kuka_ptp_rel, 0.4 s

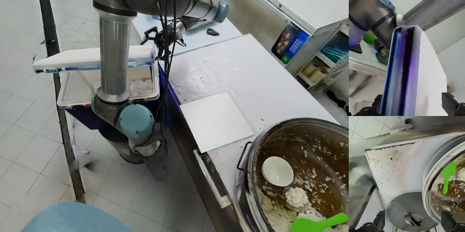R joints 46 -126 109 -96 -71 -41, 378 -370 684, 48 -2 -88, 1 100 -2, 88. L joints 131 -64 94 -45 -74 -54, 90 659 449, -88 -40 -24, -41 40 82, 88. Camera 62 2 1009, 12 47 -88, 97 -24 0

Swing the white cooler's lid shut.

L: PTP_REL {A1 -0.61, A2 -0.90, A3 3.03, A4 -2.75, A5 -1.98, A6 -6.09}
